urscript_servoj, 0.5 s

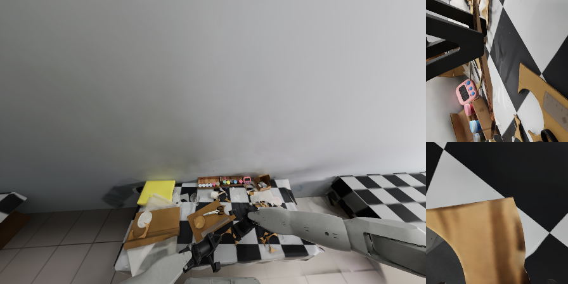R joints -44 -45 95 97 -101 -46 -18, 337 -73 120, -22 36 -91, 46 -78 -42, 52. L joints -1 45 -60 -99 -69 -2 -6, 325 20 140, 47 -78 -42, -21 37 -91, 1. Torso joints -378. Base. Camera 156 60 973, 77 0 -64, 0 -100 0
servoj([-0.7642, -0.7872, 1.6569, 1.6845, -1.7617, -0.7984, -0.3215]) # right
rq_move(109) # right
servoj([-0.0115, 0.7926, -1.0483, -1.7225, -1.2003, -0.0403, -0.1029]) # left
rq_move(252) # left
set_torso([-0.378])
set_base([0.000, 0.000, 0.0000])

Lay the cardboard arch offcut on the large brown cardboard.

servoj([-0.7927, -0.8539, 1.6340, 1.7729, -1.7757, -0.8057, -0.3283]) # right
rq_move(105) # right
rq_move(255) # left
set_base([0.000, 0.000, -0.0002])
